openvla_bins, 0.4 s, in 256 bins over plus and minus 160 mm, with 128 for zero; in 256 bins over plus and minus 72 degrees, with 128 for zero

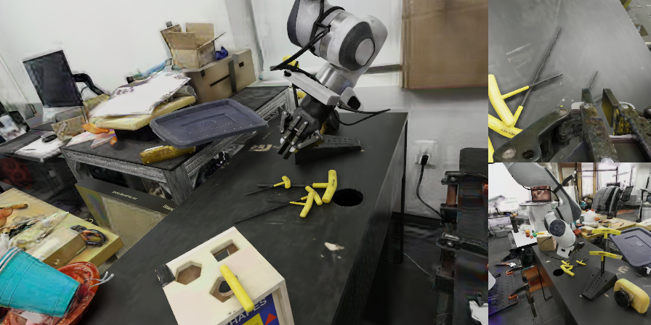R 100 -26 751, -54 80 26, -57 -58 58, 16. Camera 463, -22 -86 -47

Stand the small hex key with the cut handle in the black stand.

101 148 145 117 159 135 46
